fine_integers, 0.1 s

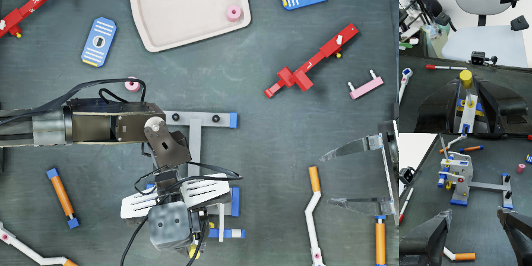R -45 -209 185, -16 91 -39, 99 16 -1, 58. L -144 5 209, -85 -23 -47, -24 97 -5, 15. Camera 3 6 871, 3 -2 -100, 0 -100 2
-4524,-20907,18531,-13514,-15850,-8858,5814,-14433,535,20858,2151,-20542,2006,1478

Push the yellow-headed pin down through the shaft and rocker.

-4520,-20914,18524,-13509,-15855,-8861,5915,-14099,707,17520,2271,-20806,1717,0
